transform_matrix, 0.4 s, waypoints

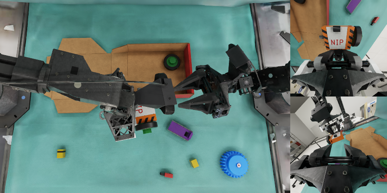R -27 -101 164, -19 98 -4, 89 15 -43, 48. L -67 58 154, -1 0 -100, -98 -19 1, 28. Camera -140 10 680, 21 -2 -98, -1 -100 2
right matrix: 0.417 0.890 -0.185 -0.027 0.118 0.149 0.982 -0.101 0.901 -0.431 -0.043 0.164; gripper: 0.048
left matrix: 0.186 -0.982 -0.008 -0.067 -0.982 -0.186 0.003 0.058 -0.004 0.007 -1.000 0.154; gripper: 0.028

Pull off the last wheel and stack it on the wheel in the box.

right matrix: -0.006 0.998 -0.067 -0.029 -0.016 0.067 0.998 -0.106 1.000 0.007 0.016 0.162
left matrix: 0.782 -0.623 -0.007 -0.095 -0.623 -0.782 0.007 0.042 -0.009 -0.001 -1.000 0.155; gripper: 0.000
